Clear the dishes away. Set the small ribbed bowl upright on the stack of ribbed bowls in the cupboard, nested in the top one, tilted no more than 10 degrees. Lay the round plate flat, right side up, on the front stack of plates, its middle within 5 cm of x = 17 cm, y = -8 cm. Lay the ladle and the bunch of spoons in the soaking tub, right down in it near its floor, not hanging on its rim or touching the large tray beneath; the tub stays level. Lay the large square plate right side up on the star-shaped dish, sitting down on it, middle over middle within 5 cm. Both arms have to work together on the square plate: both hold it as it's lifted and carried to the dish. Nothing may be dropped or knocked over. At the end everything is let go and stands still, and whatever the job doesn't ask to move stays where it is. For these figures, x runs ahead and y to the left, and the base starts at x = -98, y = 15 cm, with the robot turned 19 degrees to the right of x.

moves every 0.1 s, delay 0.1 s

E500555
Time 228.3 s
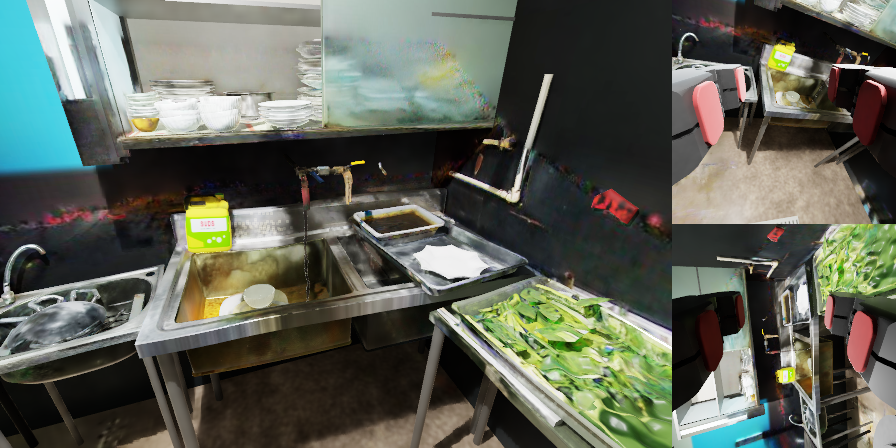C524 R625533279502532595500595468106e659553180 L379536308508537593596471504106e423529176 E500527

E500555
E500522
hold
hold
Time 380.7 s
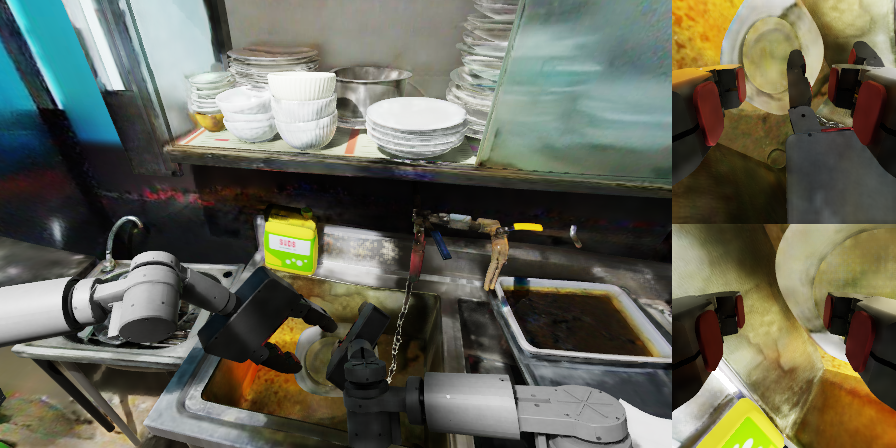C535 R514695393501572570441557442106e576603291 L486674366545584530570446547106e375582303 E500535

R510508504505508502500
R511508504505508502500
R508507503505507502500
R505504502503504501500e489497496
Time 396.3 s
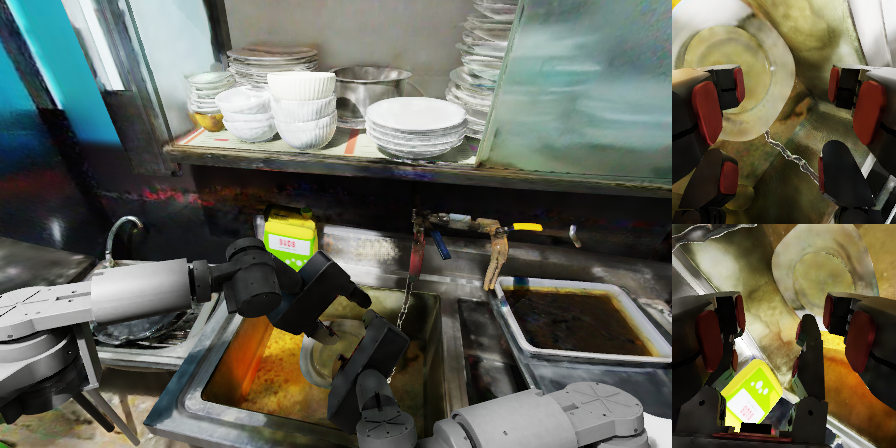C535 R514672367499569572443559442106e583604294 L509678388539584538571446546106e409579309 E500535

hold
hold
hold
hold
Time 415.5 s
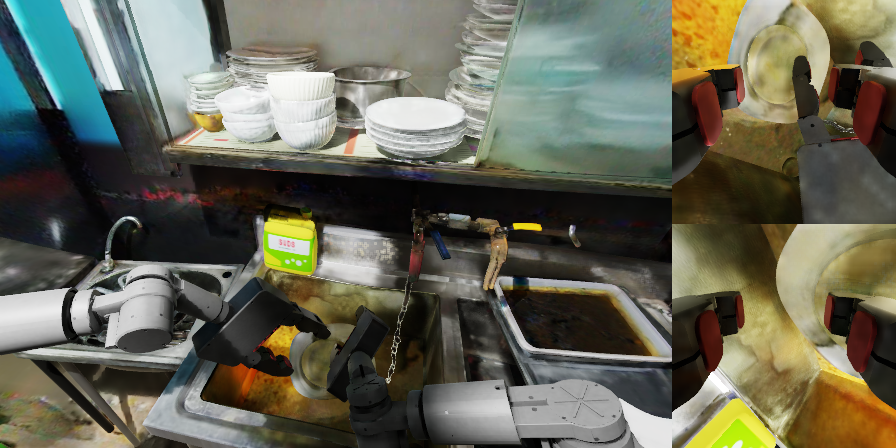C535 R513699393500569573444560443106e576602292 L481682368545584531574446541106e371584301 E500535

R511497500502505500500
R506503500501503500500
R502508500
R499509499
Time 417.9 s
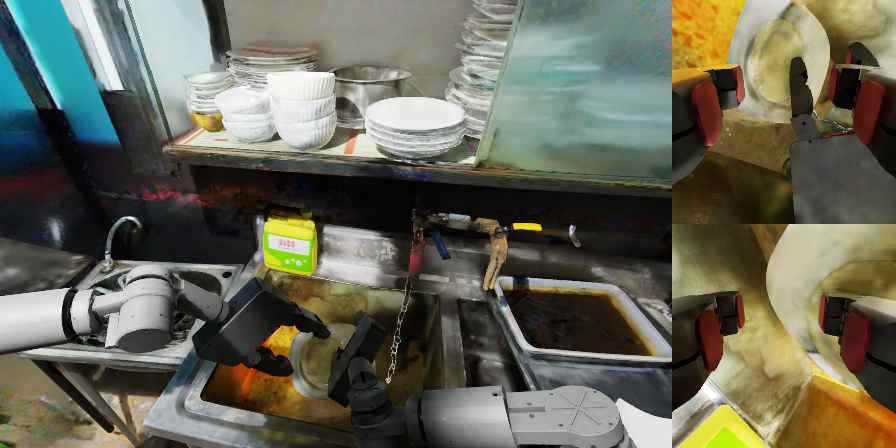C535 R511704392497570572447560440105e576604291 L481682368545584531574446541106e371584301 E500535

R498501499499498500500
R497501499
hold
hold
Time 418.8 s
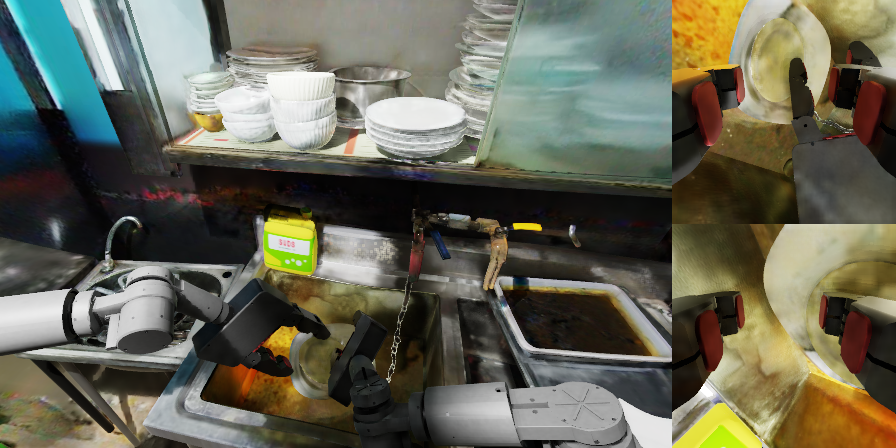C535 R510703391496571570448559438106e577603293 L480683368544584531574447540106e372584301 E500535

R500492499 L499503501500501502500
R498488497 L498504501
R497486497 L498504501500501502500
R498491498 L499503500
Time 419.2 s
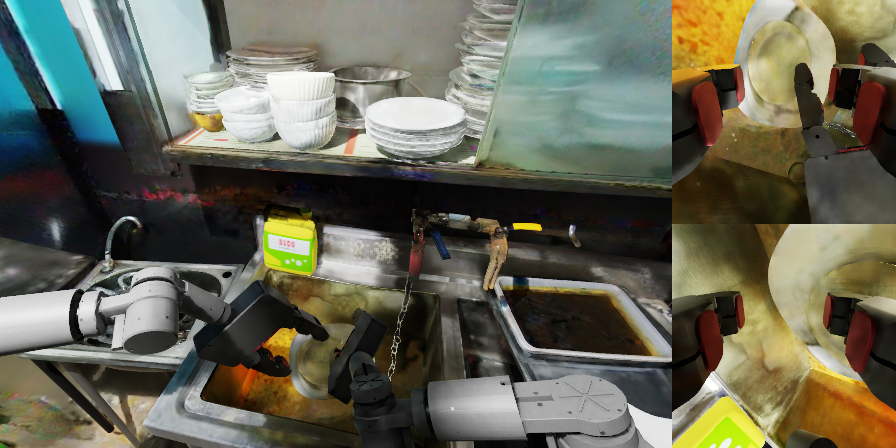C535 R510699390496571570448559438106e578601294 L479685369542585531576448539106e373584302 E500535

R498495500500494495500 L499504500500501502500
R497496500501488489500e503500501 L497507501500501503500
R497496501501485487500e504500501 L496508502500501503500
R496497500500485488500 L496507502500501503500
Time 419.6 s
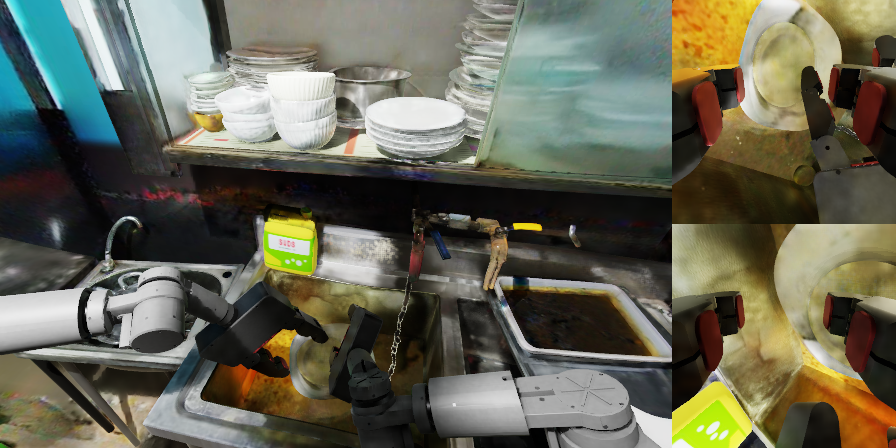C535 R508697390494571570466565432106e579600295 L478688369540587530578451538106e375583303 E500535

R496498500500486488500 L497508502500501504500
R496496501501485488500 L497508501500502504500
R497497501501485488500 L497509501499502503500
R497498502501485488500e502501500 L497509501500501503500
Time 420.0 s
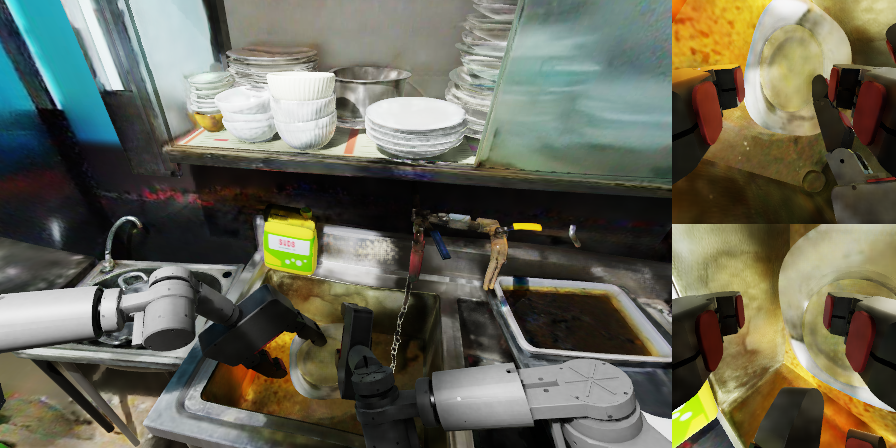C535 R507695390492572569493569428106e580598297 L477691370536589529582455536106e378583304 E500535

R497499503501486487500e501503498 L498509501
R497500503501486488500 L498510501500501502500
R497500503501486488500 L499510501
R497500504501486488500 L500509500
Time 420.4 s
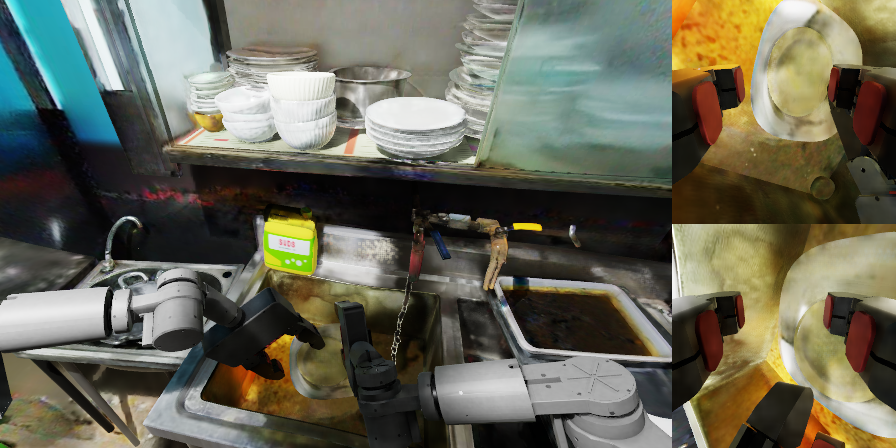C535 R506695392491572569521569430106e581598298 L476695371533590529583458536106e380584305 E500535

R498500503501491493500e501504498 L500506499
R498500502501492494500e502507496 L500506500
R499502502501491492500 L501507500
R499501503501491492500 L500507500
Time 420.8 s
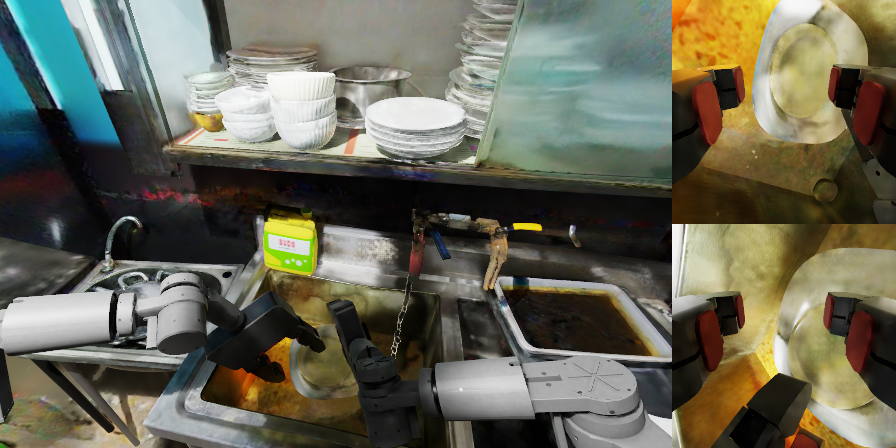C535 R505695393489572568536567435106e581597298 L476697370533590528583458536106e381585304 E500535

R498501504501490491500 L501505500
R498501505501488490500e499502498 L502505501
R499501504501491493500e501506497 L502503501
R498501502501492493500 L502502501
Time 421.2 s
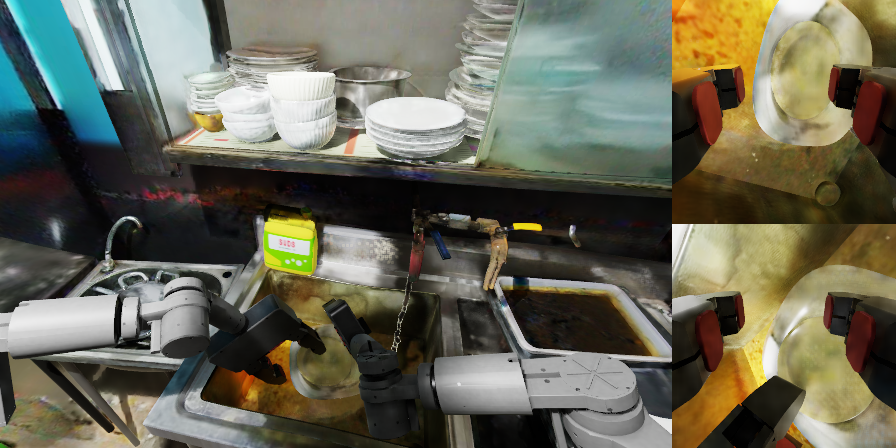C535 R505695395489572568555561444106e580596298 L476700370533590528583458536106e382586304 E500535

R498501503501491492500 L502501501
R499501504501491492500 L502501501
R500502503500495496500
R500503501e501509495
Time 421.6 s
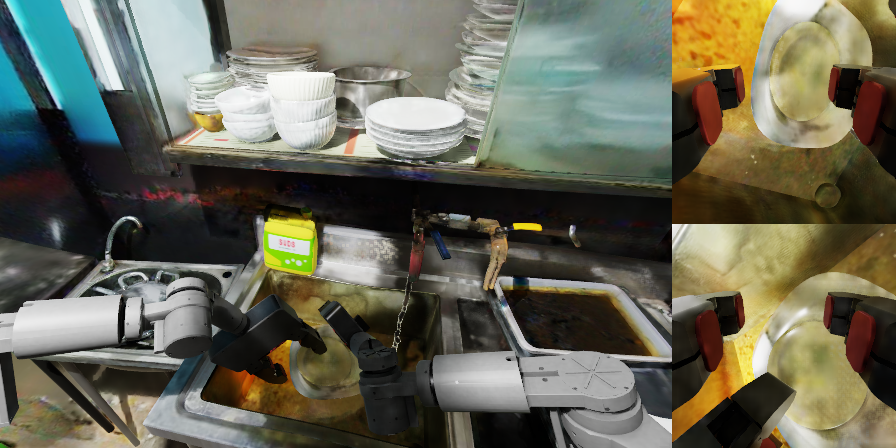C535 R505697396488573567567556451106e580597298 L477700371533590529583458536106e383586304 E500535

R501502501e501511493
R501503500
R500502501
R500502501
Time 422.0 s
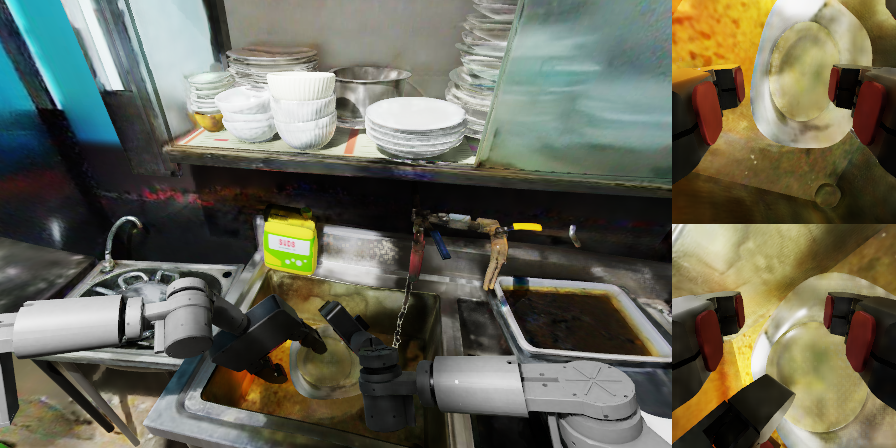C535 R505697397488573567567556451106e580599297 L477700371533590529583458536106e383586304 E500535

R500502501 L501500500
R501503501
R501503501e500506496
R501502501e500507495
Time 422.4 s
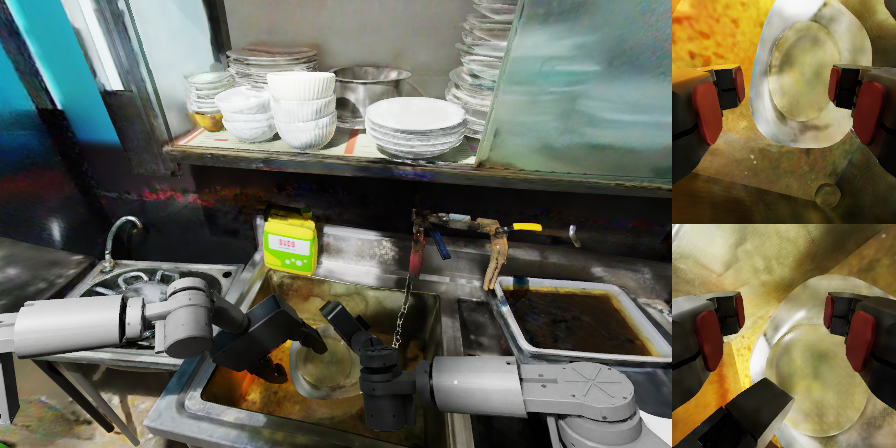C535 R505698397488573567567556451106e580599296 L477700371533590529583458536106e383586304 E500535

R500502500
R500502500
hold
hold
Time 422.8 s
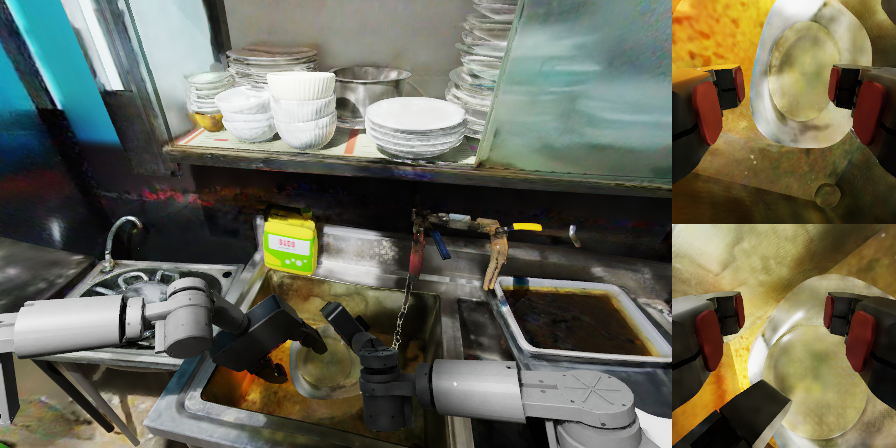C535 R506699397488573567567556451106e580601295 L477700371533590529583458536106e383586304 E500535

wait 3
R501506502500501500500 L502499501
R502511503501502500500 L503499501
R501511502501502499500 L503499501
R497510498500505501500
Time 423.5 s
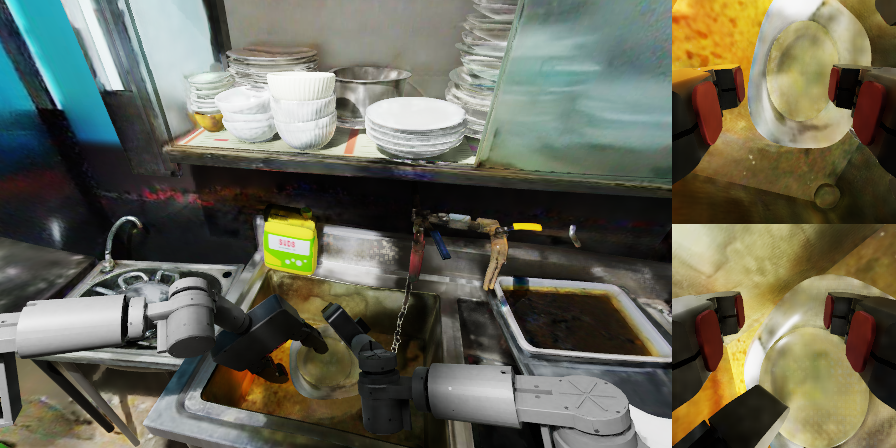C535 R506702398490573568566556450106e577602293 L478700371533590529583458536106e384586305 E500535

R495508496499507503500
R495505496499505502500
R495502496500502503500
R493502495500501504500
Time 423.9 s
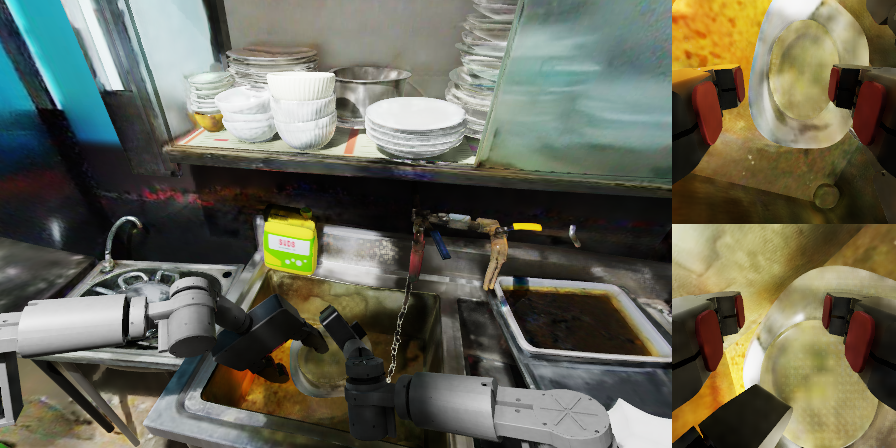C535 R504704397492572569561558446106e571602289 L478700371533590529583458536106e384586305 E500535

R493502495499501504500
R495501497499501504500
R495501497498501506500
R495500497497502507500
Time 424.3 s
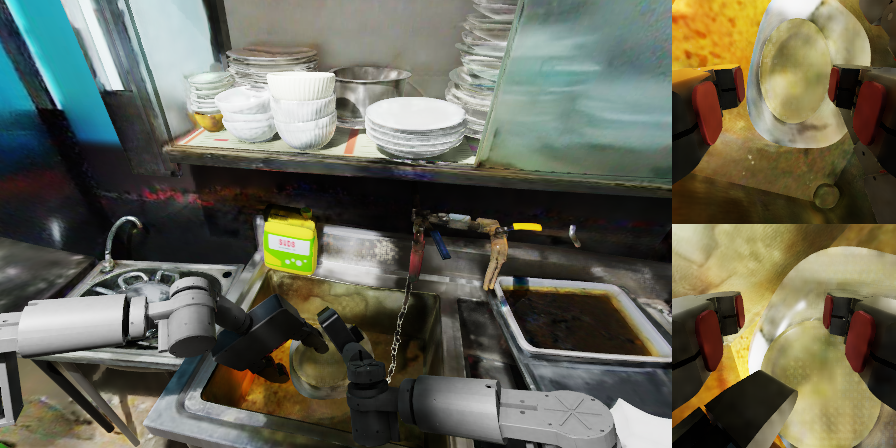C535 R502705396489573568557560444106e573603290 L478700371533590529583458536106e384586305 E500535

R497500498497502508500e515498509
R496500498498502507500e516498509
R499500499499501504500
R499500499499501504500
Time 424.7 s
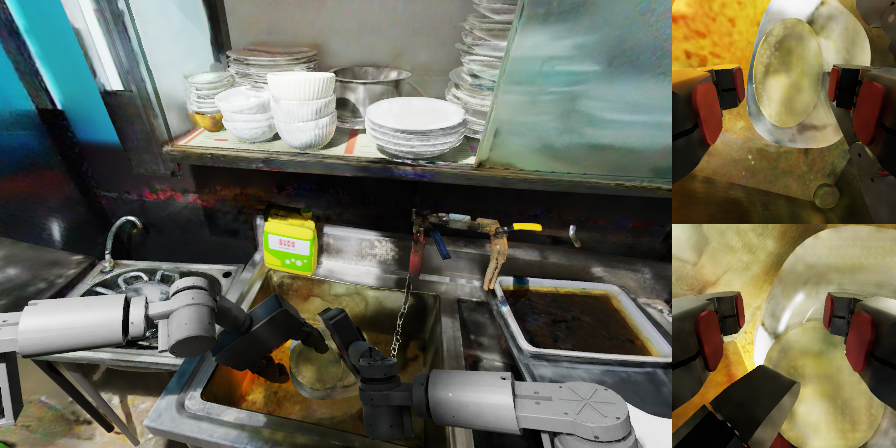C535 R501705395483574565549564440106e579603293 L478700371533590529583458536106e384586305 E500535

R498500498498501504500
R497500498498501504500
R498500498499501504500
R498500499499502504500
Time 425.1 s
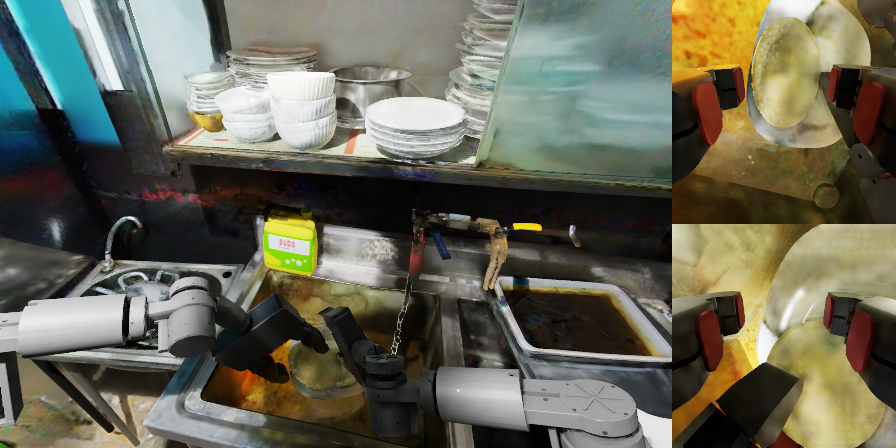C535 R500705394480574564545565439106e581604294 L478700371533590529583458536106e384586305 E500535

R498500499499502504500
R498500499499501504500
R498500499
R498500499499501502500
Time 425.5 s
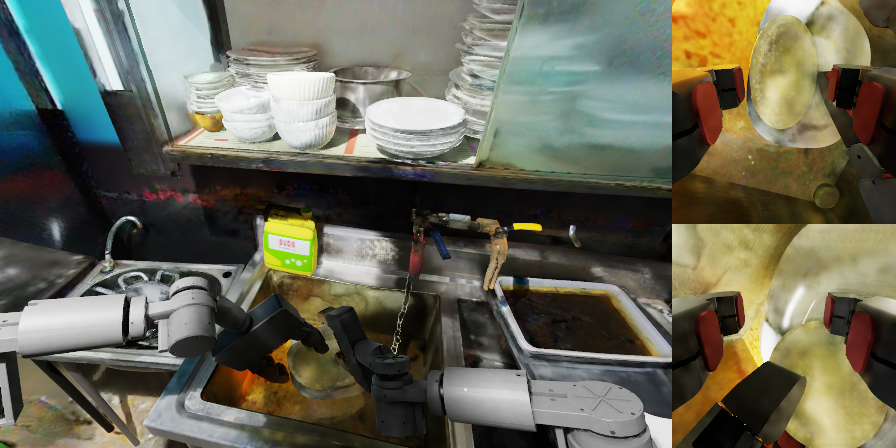C535 R499705394478574564541566437106e584604294 L478700371533590529583458536106e384586305 E500535

R498500498
R498500498499501502500
R497501499
R497501499499501502500
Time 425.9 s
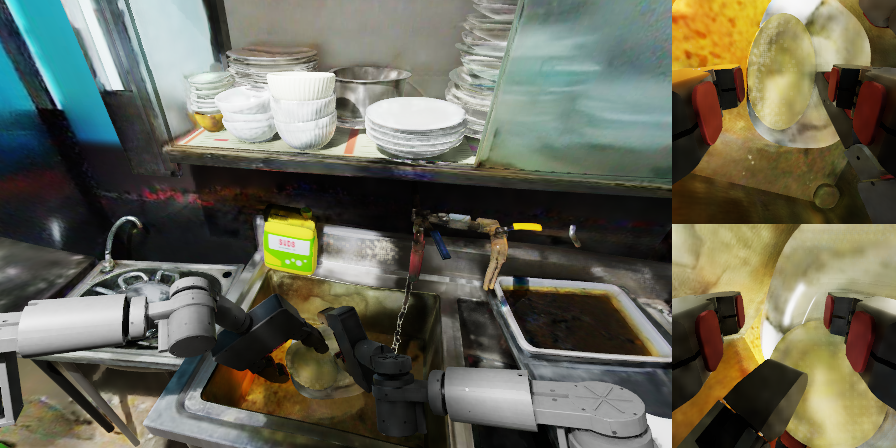C535 R498705393476574563538567436106e584605294 L478700371533590529583458536106e384586305 E500535

R498500498
hold
hold
hold
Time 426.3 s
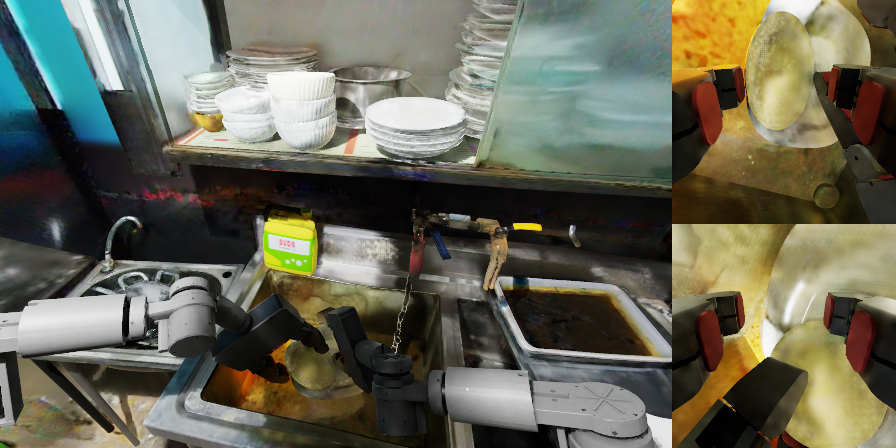C535 R498705393476574563537567435106e585605293 L478700371533590529583458536106e384586305 E500535

hold
R499500499498505506500 L500500500499499500500
R498500497496511511500
R498501497497507507500 L500498499
L500496500
L500495500
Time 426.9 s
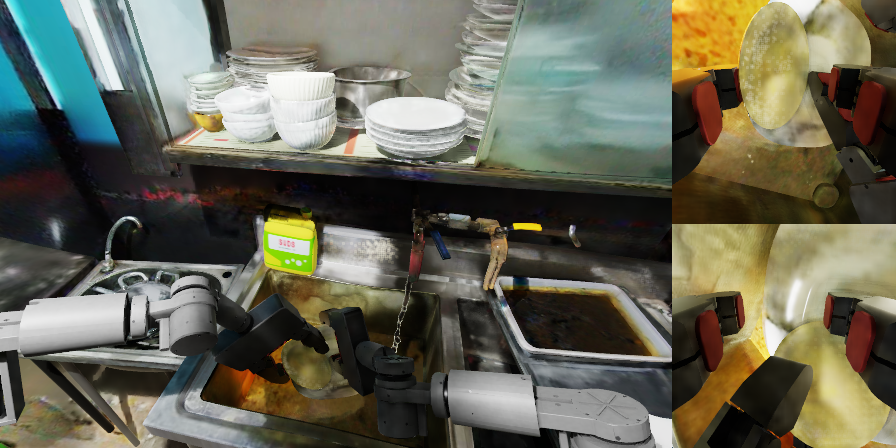C535 R497705392475574562525567430106e585607293 L478700371533590528583458536106e384586305 E500535

L500495500
L500496500
L500497501
L501497501
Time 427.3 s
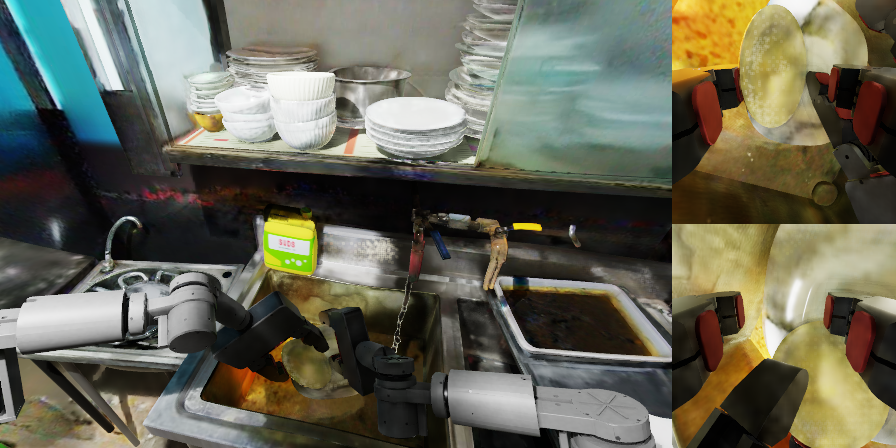C535 R497705392475574562525567430106e585607293 L478698371533590528583458536106e384585305 E500535

L501496500
L500498500
L501499500499500501472
Re500496504 L501500501499500500472
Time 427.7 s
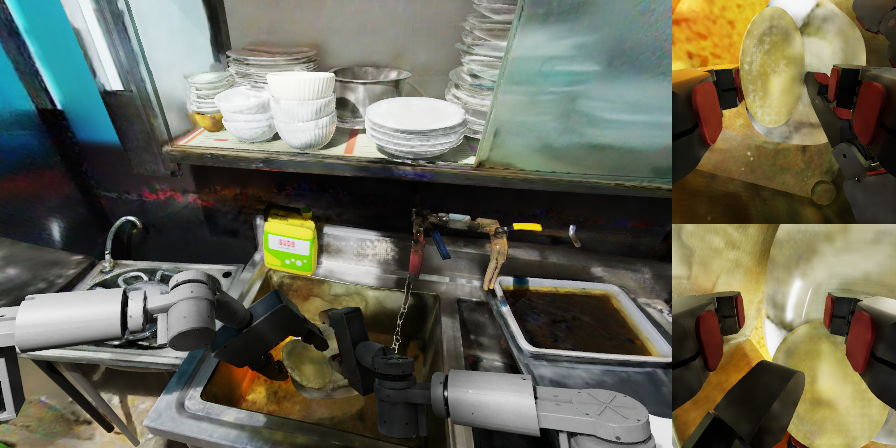C535 R497705392475574562525567430106e585606293 L478697371533590528584459536085e384584305 E500535

R501499501e501495504 L502499501500500500485
R502500501 L501499500500499500470
R502500501 L501499501
R502500501 L500499500500500500486
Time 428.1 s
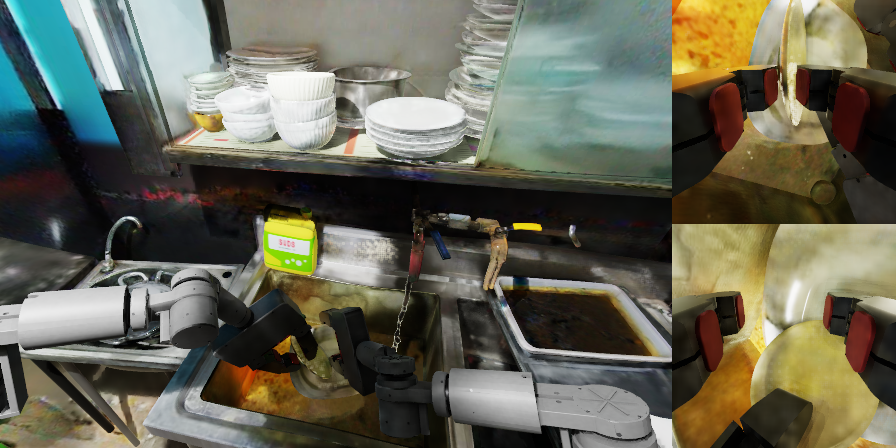C535 R498706392475574562525567430106e586606293 L478697371532591528584459537057e385584306 E500535

R503500501 L500498500500500500468
R503500502
R502500501 L501499501500500500506
R502500501 L500499500499500500505
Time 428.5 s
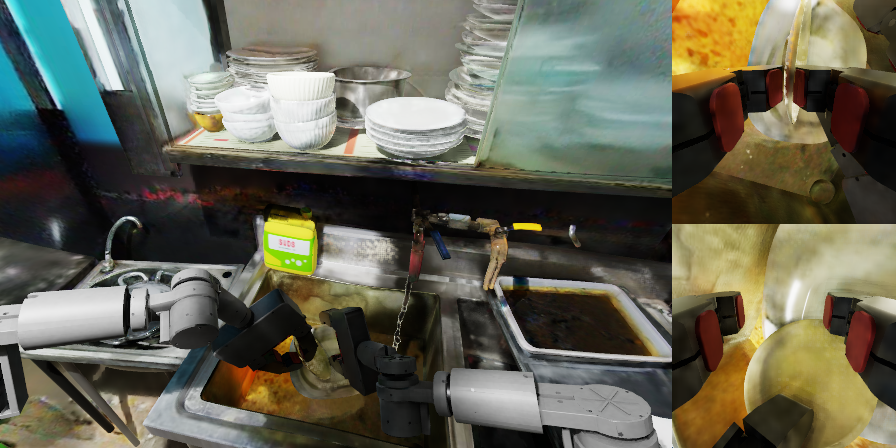C535 R498705392474574562525567430106e587606293 L478697371532591528583459537023e385584306 E500535

R502500501 L500499500499500500495
R502500501 L501498501500499500505
R502500501 L501499500500500500496
hold
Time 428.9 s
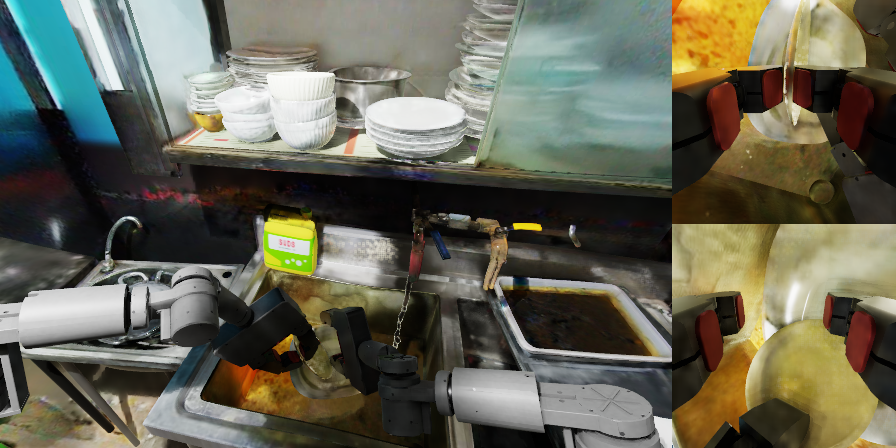C535 R498706392474574562524567430106e587606294 L478697371532591527583459537003e385584306 E500535

hold
hold
hold
hold
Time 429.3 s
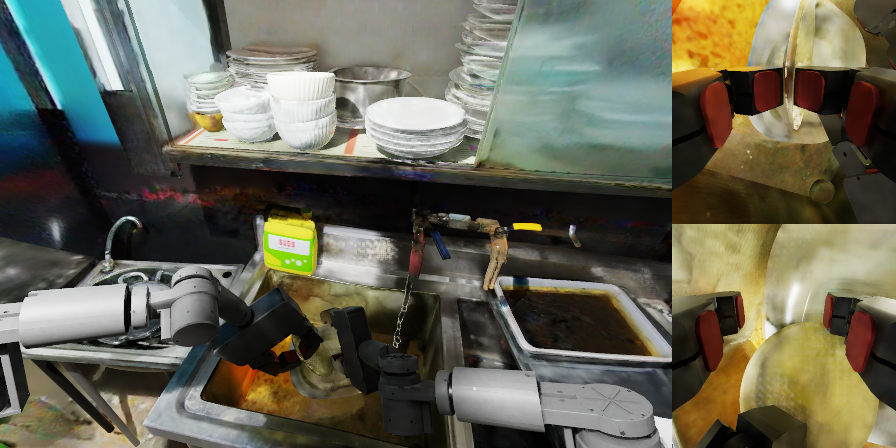C535 R499705393474574562525567430106e587606294 L478696371532591527584459537002e385583306 E500535

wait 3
R503494500499503501500 L500499500
R506489500499505502500 L500498500
R507487501499505502500 L500498500501500500498
R508488501499505502500 L500497500
R505491501500504502500 L499498500
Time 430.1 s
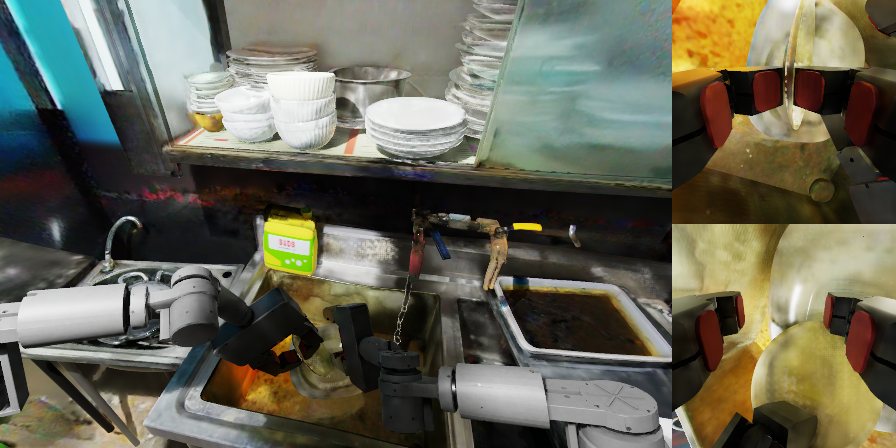C535 R500701392476574562518566427106e589605295 L479696371533590528584459536002e385583306 E500535

R507486496499507503500 L497492500
R510478493498510505500 L497486499
R509474488498511507500 L496475498
R508475485498511507500 L496467497
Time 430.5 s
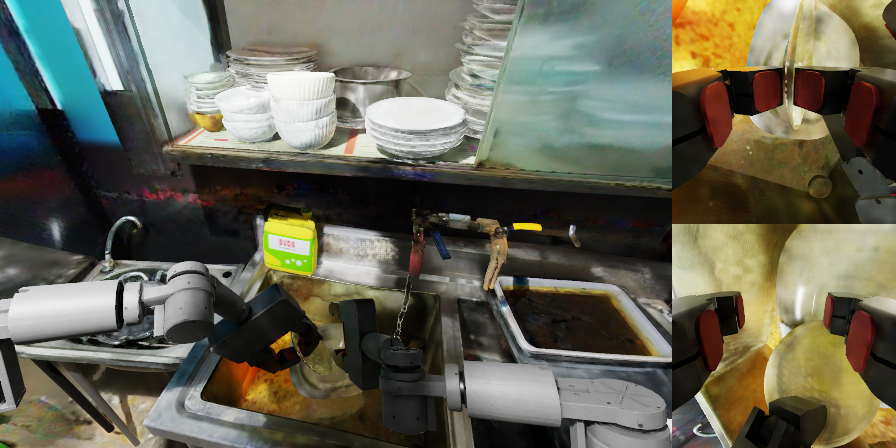C535 R503694390478574563506566425106e591605295 L478691371532590528584459536002e383581306 E500535

R507476482498510507500 L496458499
R507476482498510507500 L497454499
R506483488498507504500 L499465500
R503490493499504502500 L500479500
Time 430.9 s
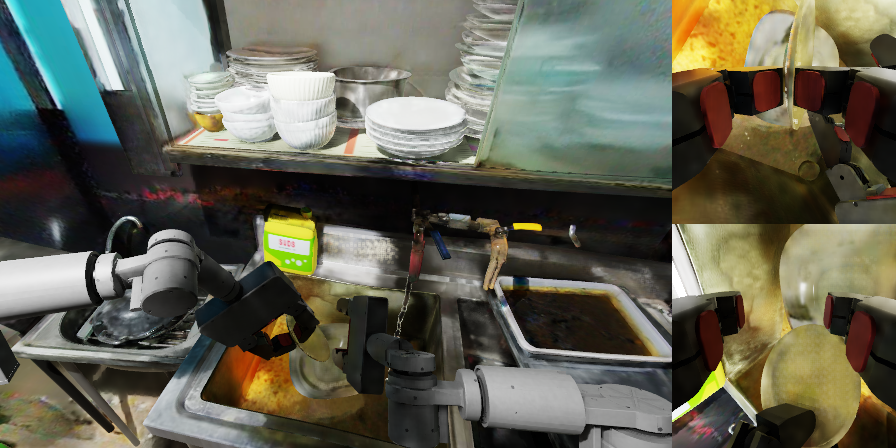C535 R505684383480574564488563423106e594607294 L477675371533590528584459536002e380573308 E500535

R502493495499503502500 L500486500
R502492495499503502500 L500486500
R502493495500503502500 L500485500
R502493495500504502500 L500485501
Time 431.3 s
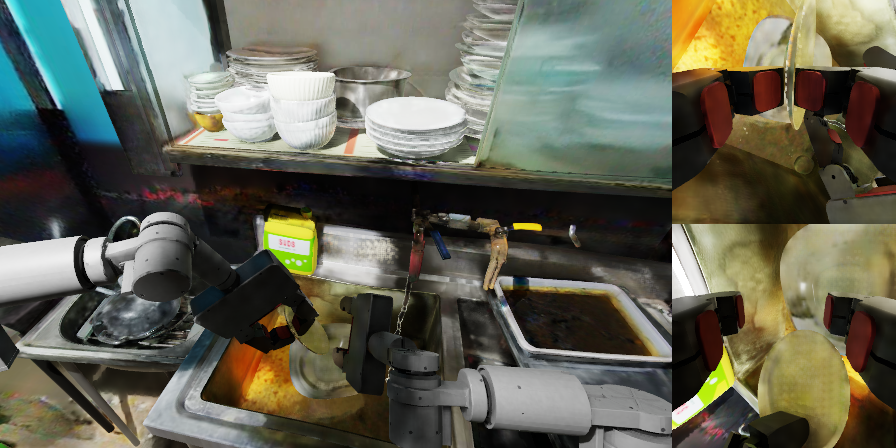C535 R507680381481574564482562424106e594607294 L476667371532590528584459536002e380569308 E500535

R502493494499503502500 L501486501
R501496497 L501492500
R503488492499505503500 L502478501
R505479484498509506500 L503462501
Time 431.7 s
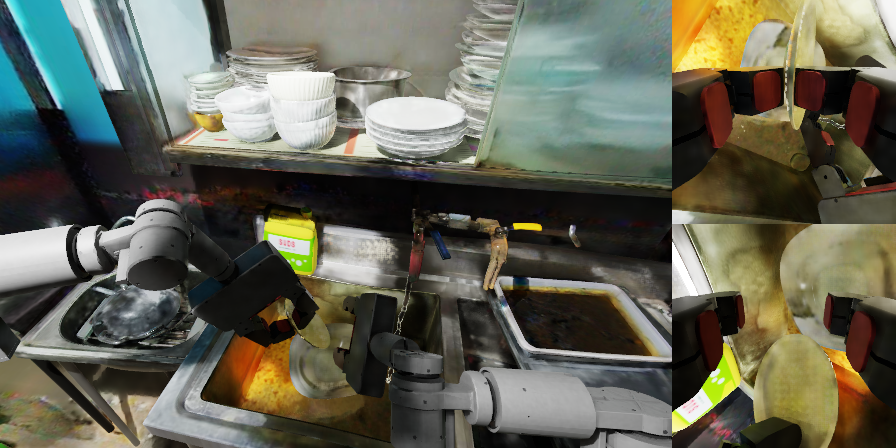C535 R509677379482574564476560424106e594608294 L476662370532591527584459537002e381565309 E500535

R505475481498511508500 L505459503
R506475482498511507500 L505465503
R504485490499506504500e497497502 L503481501
R501496497e501496503 L501494500
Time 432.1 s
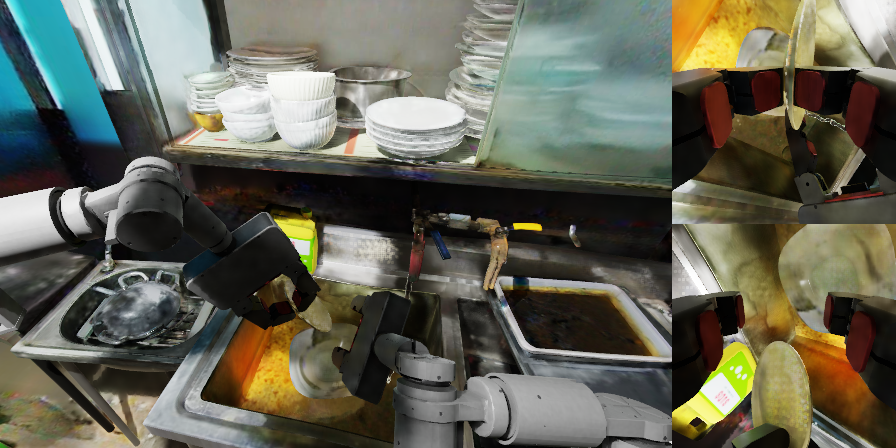C535 R509668372483574565461555426106e592608293 L478648372533590528583459536002e383559310 E500535

hold
hold
hold
hold
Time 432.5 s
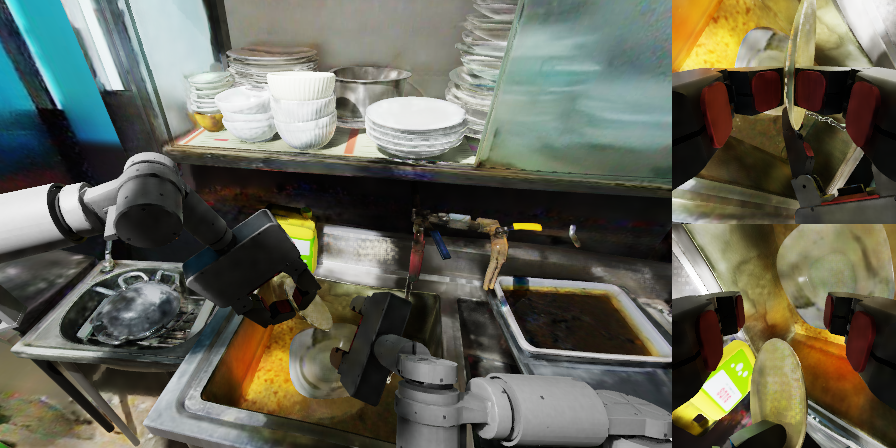C535 R509668371483574565460555426106e592608293 L478648371532590528584459536002e383558310 E500535

hold
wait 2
L502479490502499498498
L504458480503498496498
L504449478504497495498
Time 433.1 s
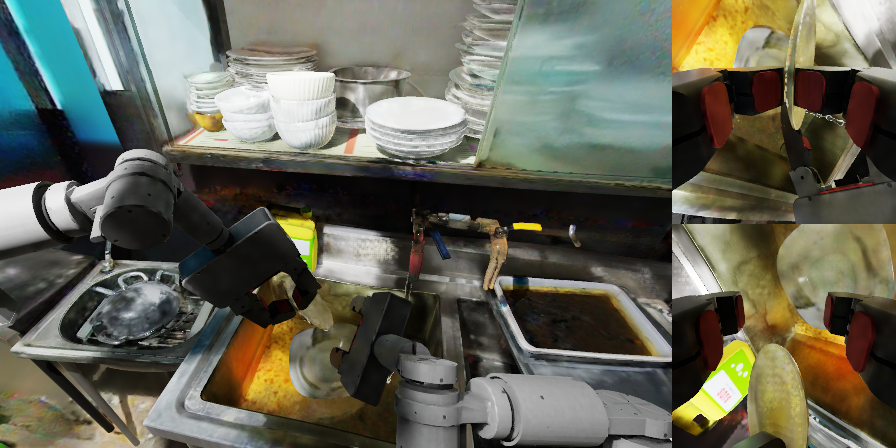C535 R509668371483574565460555426106e592608293 L480639367535589530582456536002e380555309 E500535

L504450478504497495498
L504450478504497496498
L503450478504497496498
L504450477504497496498
